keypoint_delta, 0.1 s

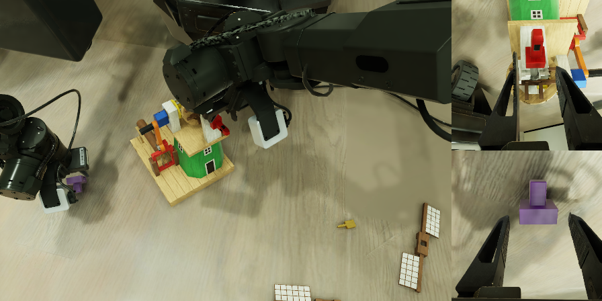R -332 601 356, -7 98 17, -97 -3 -24, 54. L -10 404 362, -18 95 25, -82 -1 -58, 31. Camera 642, 0 82 58, 100 0 0

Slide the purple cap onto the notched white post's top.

R500505502496501497504501499 L500500500496500498504500503
